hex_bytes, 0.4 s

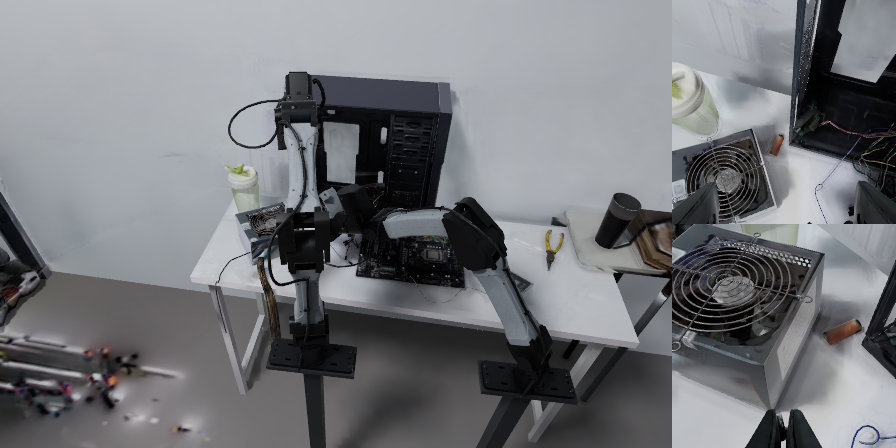R -53 842 942, -68 47 56, 64 3 77, 6. L -92 583 960, -11 66 75, 99 0 14, 57. Camera 979, 0 67 74, 100 0 0

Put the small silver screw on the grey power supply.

8E572CB7C8319147A3FFF8008008008008008006BC
